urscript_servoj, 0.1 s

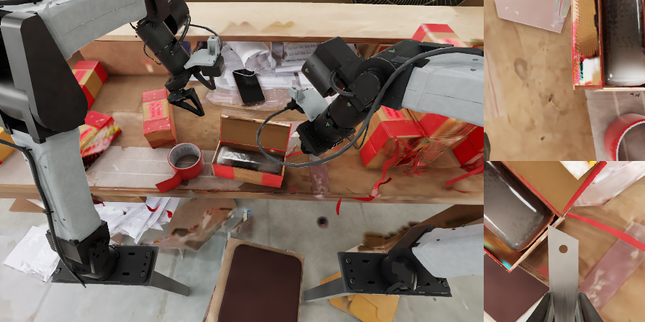R joints 37 79 63 -56 0 3, 234 -132 143, 24 18 -95, 56 -83 -2, 16. L joints -17 117 110 -80 30 82, 361 110 172, -10 -49 -87, -98 17 1, 97. Camera -82 1 553, 56 3 -83, 3 -100 -1
servoj([0.6537, 1.3796, 1.0946, -0.9813, 0.0026, 0.0583]) # right
rq_move(215) # right
servoj([-0.3026, 2.0450, 1.9246, -1.3898, 0.5159, 1.4241]) # left
rq_move(3) # left

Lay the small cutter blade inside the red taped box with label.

servoj([0.7568, 1.4796, 1.3142, -1.1280, -0.0263, -0.0821]) # right
rq_move(255) # right
rq_move(1) # left
